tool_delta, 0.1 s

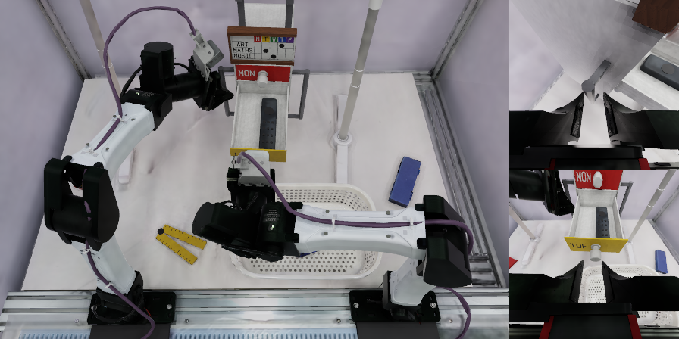R -15 680 394, 5 15 99, 100 -2 -5, 36. L -87 690 641, 79 30 53, 54 6 -84, 37. Camera 944, -2 86 51, 100 2 0

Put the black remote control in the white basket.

R508506502498502501501 L505502498499501498501
